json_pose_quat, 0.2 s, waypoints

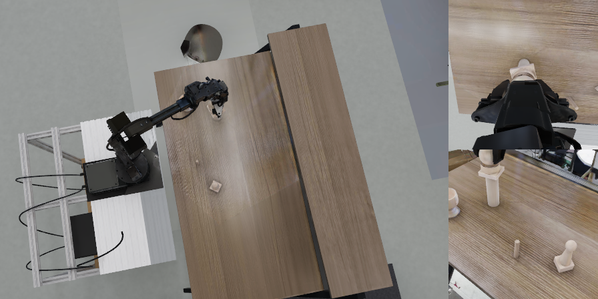R 291 120 139, 0 1 -100, 6 -100 -1, 40. Camera 249 -237 1323, 3 18 -98, 98 -22 -1
{"arm": {"position": [0.291, 0.120, 0.139], "rotation": [0.004, -1.000, -0.031, 0.001], "gripper": 0.040}}

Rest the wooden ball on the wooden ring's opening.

{"arm": {"position": [0.292, 0.120, 0.133], "rotation": [0.003, -0.999, -0.033, 0.001], "gripper": 0.000}}
